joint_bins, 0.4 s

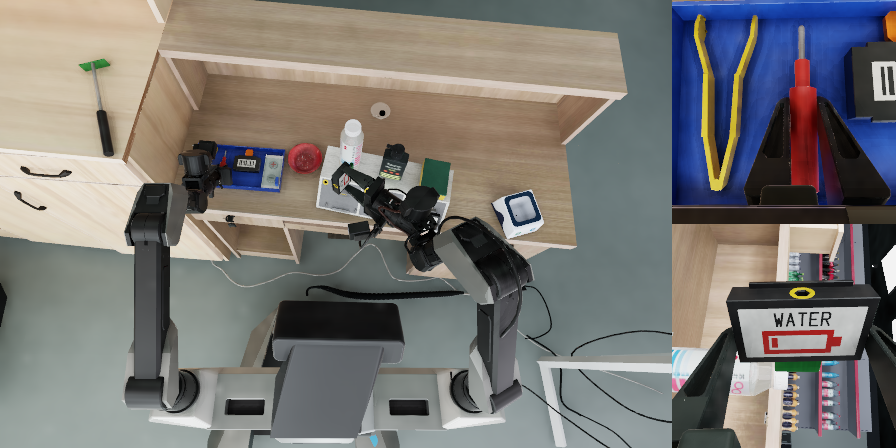R joints 28 121 -46 -76 25 -99, 417 -44 276, 60 80 -5, 0 6 100, 76. L joints 0 153 -89 -30 -4 4, 578 309 21, 75 -8 -66, -10 -100 1, 16. Camera 54 -10 1018, 33 -1 -94, 0 -100 1

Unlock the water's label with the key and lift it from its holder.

128 128 128 128 128 128 85 128 129 126 131 128 127 72
